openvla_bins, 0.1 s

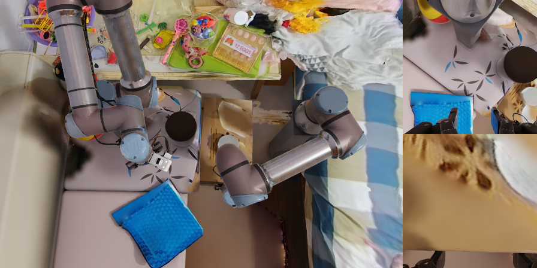R 144 286 1797, 2 -2 100, 100 8 -2, 88. L -200 90 1199, -4 18 98, 82 -56 14, 48. Camera 2004, 0 -26 -97

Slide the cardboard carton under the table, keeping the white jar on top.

128 127 128 128 128 128 255 128 128 128 128 128 128 141
